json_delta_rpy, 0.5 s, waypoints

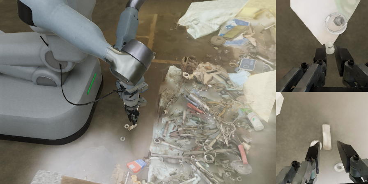R 262 -112 51, 0 0 -100, 69 -72 0, 30. L 182 106 35, -1 0 -100, -63 -77 0, 15. Camera 386 -845 1000, -9 71 -70, 99 11 -1

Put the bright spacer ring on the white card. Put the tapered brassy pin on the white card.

{"right": {"position": {"x": -1.1, "y": 0.8, "z": -14.7}, "rotation": {"roll": 0.1, "pitch": 0.0, "yaw": 0.0}, "grip": 0.29}, "left": {"position": {"x": -0.2, "y": 0.1, "z": -9.4}, "rotation": {"roll": 0.1, "pitch": -0.4, "yaw": -0.4}, "grip": 0.00}}
